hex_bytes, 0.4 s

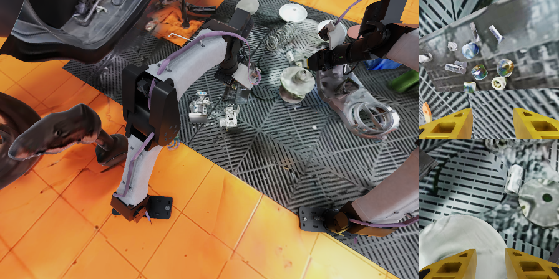R 369 452 450, -28 78 57, 90 0 44, 23. L 72 482 415, 22 92 33, -51 40 -76, 33. Camera 565, -3 95 31, 100 3 0

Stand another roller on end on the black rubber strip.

800800800800800800C2383480290F7F8806802A66
